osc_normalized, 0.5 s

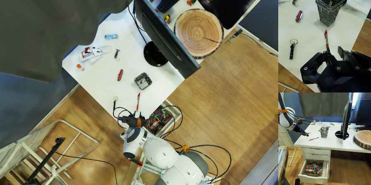R 299 375 93, 67 12 -73, 20 -98 2, 33. Camera 298 366 1474, 10 4 -99, 35 -94 0

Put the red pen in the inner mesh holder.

[-0.039, -0.006, -0.072, -0.004, -0.001, 0.065, 0.26]
